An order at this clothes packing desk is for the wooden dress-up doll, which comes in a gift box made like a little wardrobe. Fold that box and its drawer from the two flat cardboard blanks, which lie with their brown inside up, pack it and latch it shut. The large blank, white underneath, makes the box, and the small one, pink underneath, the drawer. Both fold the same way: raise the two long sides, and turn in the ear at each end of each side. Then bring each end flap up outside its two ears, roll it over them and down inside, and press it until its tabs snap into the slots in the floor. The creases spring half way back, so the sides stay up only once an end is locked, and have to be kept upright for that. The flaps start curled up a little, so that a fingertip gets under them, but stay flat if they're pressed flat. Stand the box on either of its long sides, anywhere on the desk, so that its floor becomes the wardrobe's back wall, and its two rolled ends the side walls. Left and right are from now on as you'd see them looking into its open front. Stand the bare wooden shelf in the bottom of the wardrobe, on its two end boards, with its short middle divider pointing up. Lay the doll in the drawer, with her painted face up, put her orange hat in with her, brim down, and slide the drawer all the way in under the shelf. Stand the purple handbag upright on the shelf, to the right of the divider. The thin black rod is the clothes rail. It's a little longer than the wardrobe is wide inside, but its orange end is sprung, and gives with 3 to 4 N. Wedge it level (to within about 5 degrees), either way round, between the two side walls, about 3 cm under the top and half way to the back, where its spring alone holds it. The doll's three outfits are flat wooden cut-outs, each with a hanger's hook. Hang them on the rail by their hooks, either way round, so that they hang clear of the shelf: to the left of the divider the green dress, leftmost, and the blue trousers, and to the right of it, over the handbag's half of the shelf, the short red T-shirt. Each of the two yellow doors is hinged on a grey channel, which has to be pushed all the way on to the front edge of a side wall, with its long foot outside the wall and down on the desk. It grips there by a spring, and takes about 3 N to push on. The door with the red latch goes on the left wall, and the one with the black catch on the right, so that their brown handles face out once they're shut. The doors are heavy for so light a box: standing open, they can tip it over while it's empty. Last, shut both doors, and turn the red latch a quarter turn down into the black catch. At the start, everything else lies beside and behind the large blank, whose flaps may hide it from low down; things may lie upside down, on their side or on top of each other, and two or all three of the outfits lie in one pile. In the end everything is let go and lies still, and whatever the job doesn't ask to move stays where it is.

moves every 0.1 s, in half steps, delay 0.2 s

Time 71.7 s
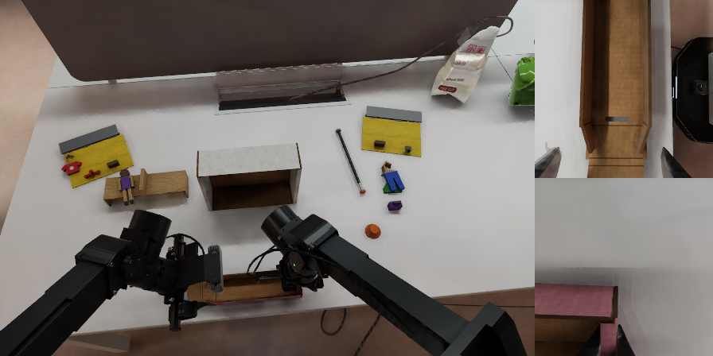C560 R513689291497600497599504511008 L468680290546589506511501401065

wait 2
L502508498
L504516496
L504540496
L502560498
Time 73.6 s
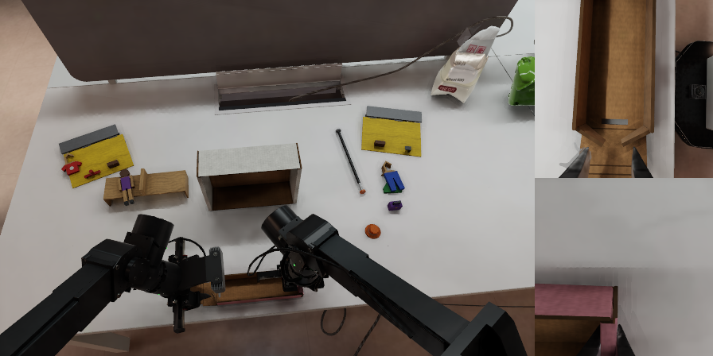C560 R514689291497600497599503511008 L469682289548588506517497402027

R496502500 L468496493445424487492
R496502500 L470498496445422485491
R496502500 L470500496445422485495
R496502500 L468498495445422487492
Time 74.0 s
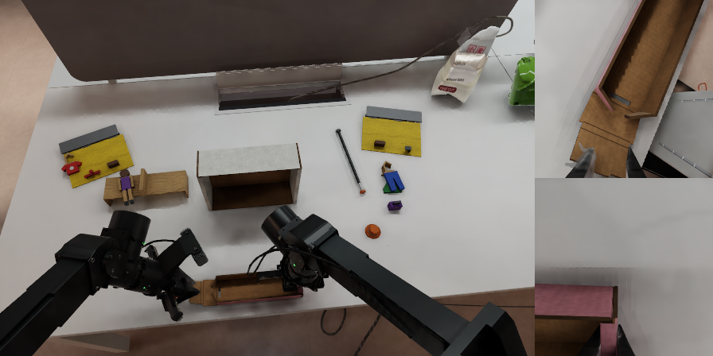C560 R514689291497600497599503511008 L463679288552586502551471419020

R496502500 L470496496445424487494
R496502500 L470496496445424485494
R496502500 L470496496445422485500
R496502500 L480496496465450491500
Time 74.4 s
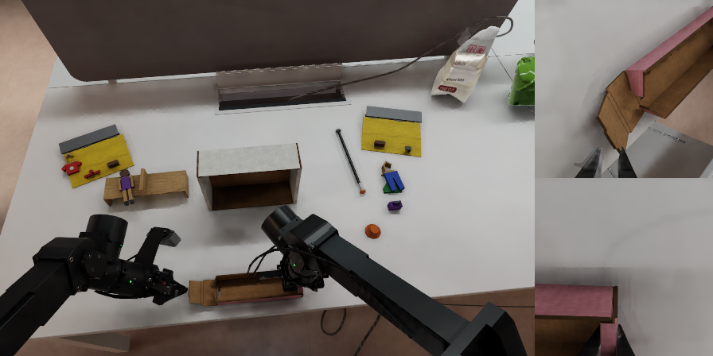C560 R514689291497600497599503511008 L457679287559581501578443474010

R496502500 L494496501486478497500
R496502500 L502496502
R496502500 L502496502
R496502500
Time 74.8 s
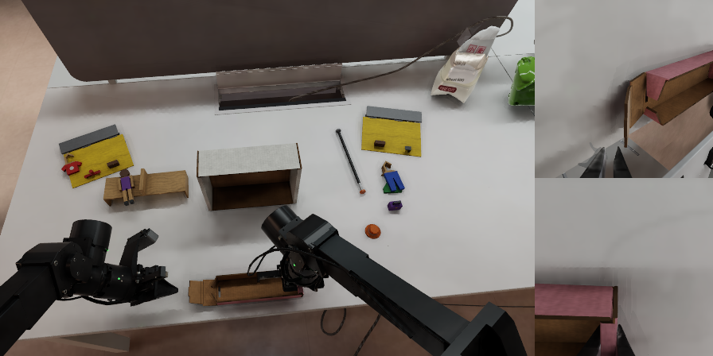C560 R514689291497600497599503511008 L454679286563578502578438508006

R496502500
R496502500
R496502500
R496502500
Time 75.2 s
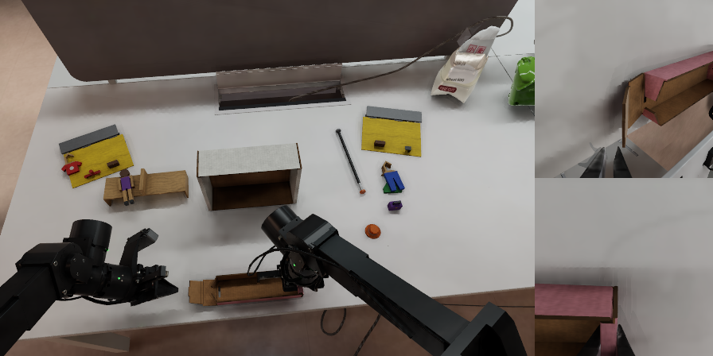C560 R514689291497600497599503511008 L454679286563578502578437508006

R496502500
R496502500
R496502500
R496502500
R496502500 L502522498
R496502500 L506542497
R496502500 L511556493498498500500
R496502500 L510558495
R496502500 L534538503
R496502500 L555518509
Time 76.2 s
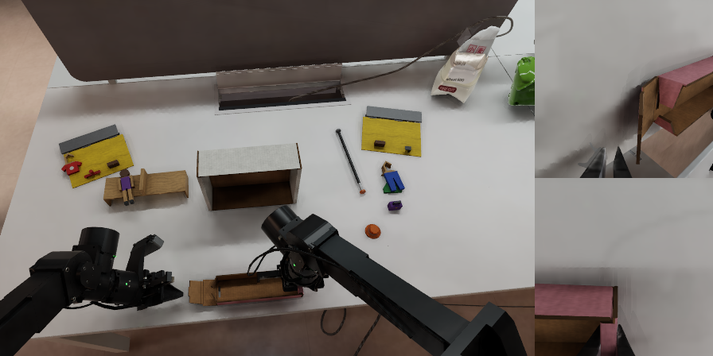C560 R514689291497600497599503511008 L456685285563578503577437509006

R496502500 L555500509502498504500
R496502500 L540494505499496510500
R496502500 L528490504497496514506
R496502500 L524486506497498516506
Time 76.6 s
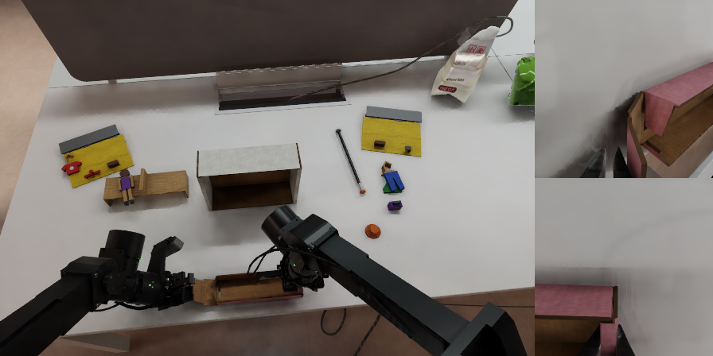C560 R514689291497600497599503511008 L465688286562578503578438508006

R496502500 L516486503497498516510
R494502500 L512486501497498512507
R492502499 L514486501500498506510
R492502499 L518486501500498502507
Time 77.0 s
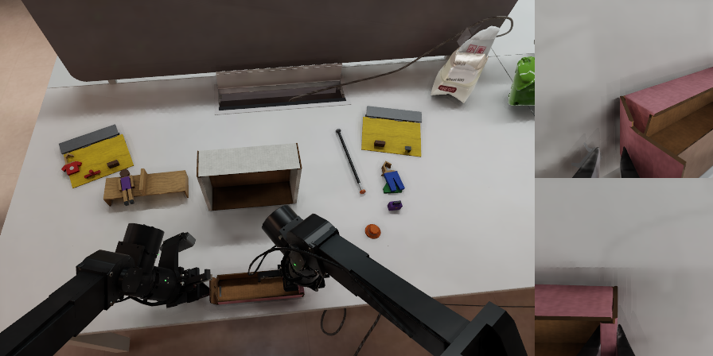C560 R514689291498600497599502511008 L469686286554584502584446509015

R492502499 L532490503500500500505
R492502499 L542498503
R488502497498500506493 L534504503499502512500
R482502497497500508493 L522508502496502526500
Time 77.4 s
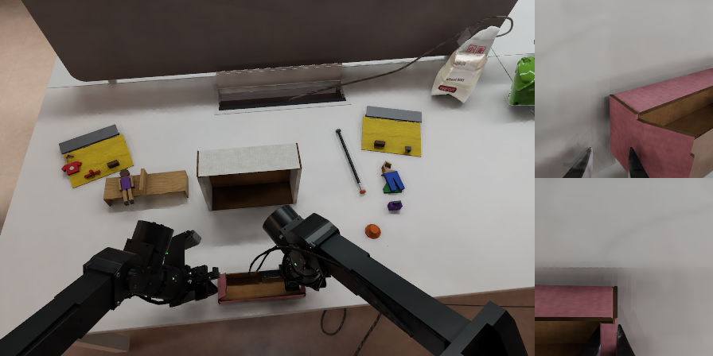C560 R516689291500600497599500510008 L472684287551586503586449511023

R482502499497500508514 L504514500495500540500
R482502499497500508513 L488522497492496548500
R496474500499500508509 L484522495493496536495
R511432507503500508500 L484520495496496524495
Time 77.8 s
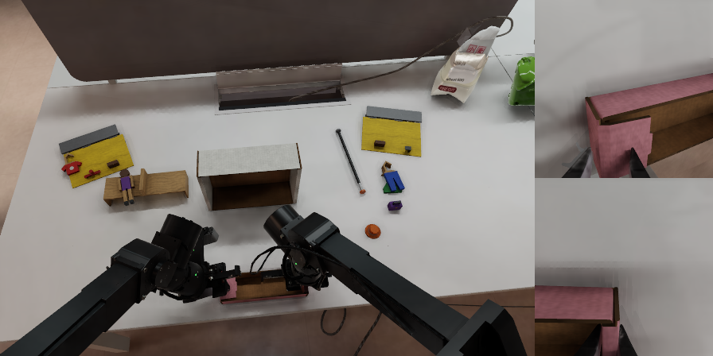C560 R516690291501600495599500510015 L476685288537593501592463509024

R521420508504500504500 L484516495497498516500
R534440507 L486516497497498514500
R538462505 L488514499497498512500
R536474505 L488514499497498512500
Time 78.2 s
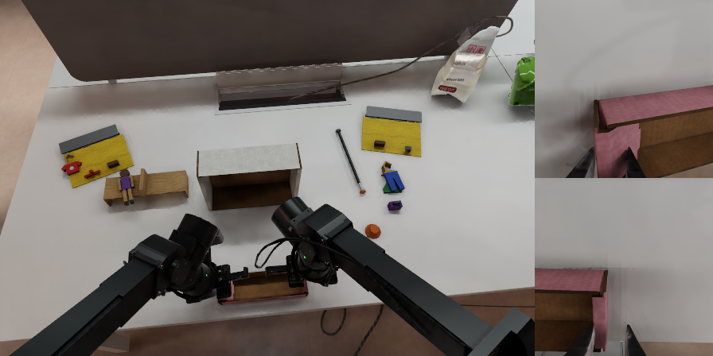C560 R519682291498600495600502509020 L475687287526596500596474510020

R528478504 L488512497497500510500
R522478504 L488512497499500510500
R518480503 L488512497499498510500
R514480505 L488512499497498510500
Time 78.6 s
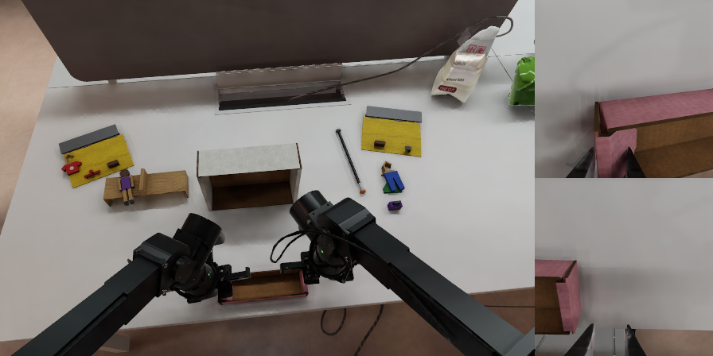C560 R525680291498600494600502509020 L475687287524597499597476511020

R512480505 L488512497497498508500
R514482503 L488512497497500508500
R510482503 L490508497499500508500
R504484502 L494506498497500516500
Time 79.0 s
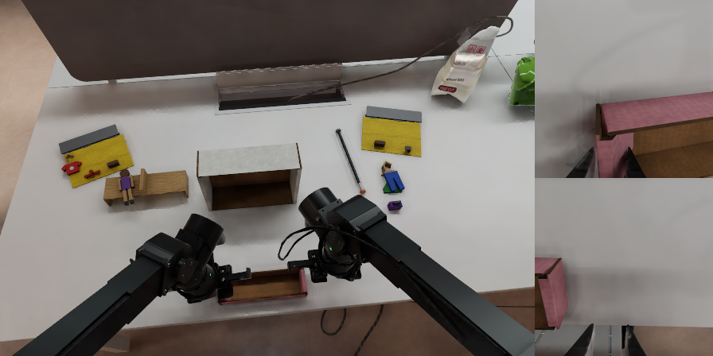C560 R529678292499600494600502509020 L474688287522598499597479511020

R498486502 L496502500496500526500
R498486502 L498502498497500532500
R498486502 L494502498497498534500
R498486502 L494502498498498522500
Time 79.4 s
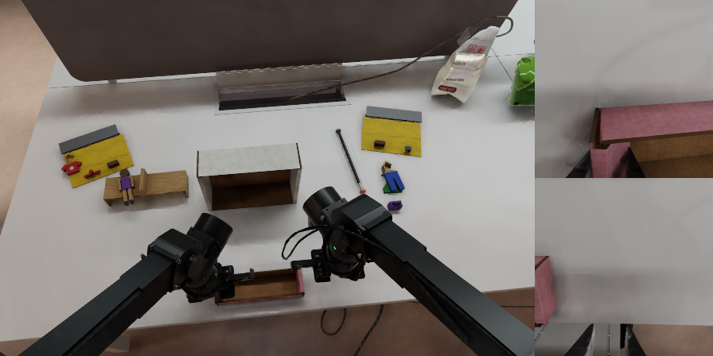C560 R530678292499600494600502509020 L473689287510599497599490511020

R498490504 L494500498497498508500
R498494504 L494498500498498502480
R498496502 L496498502500500500480
L498498502500500500492
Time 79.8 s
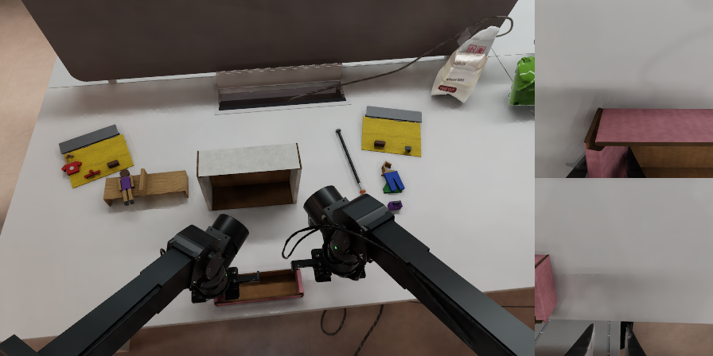C560 R529677292498600495599503510020 L472689286498600496599502511014

L500498502500500500492
L500498502500500500492
hold
hold
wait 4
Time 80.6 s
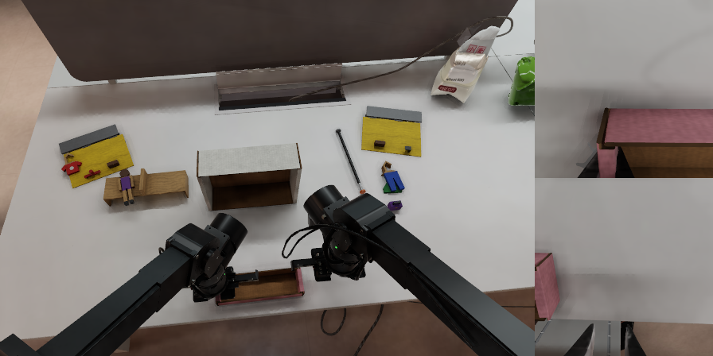C560 R529676292498600496599503510020 L471689287498600496599503511008

L502500500500500500514
L502500500500500500512
L500500498500500500509
hold
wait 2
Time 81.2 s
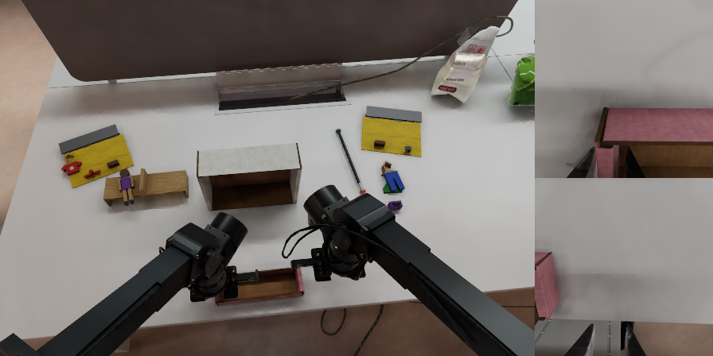C560 R529676292498600496599503510020 L471689287498600496599503511019

L494462505506500499500
L485422513510500499500
L448430546532498497506
L412462573552496496506
L392486593562492501509
L399482604568492504506
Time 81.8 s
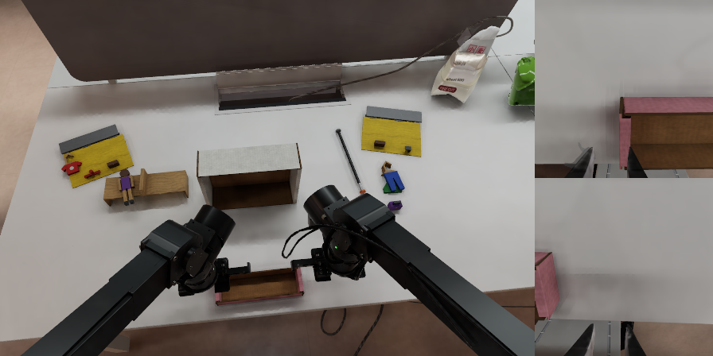C560 R529676292498600496599503510020 L465680291500600508599499513023

L405476606570492508509
L401474606569490512506
L399472606569486516508
L399468606569482518506
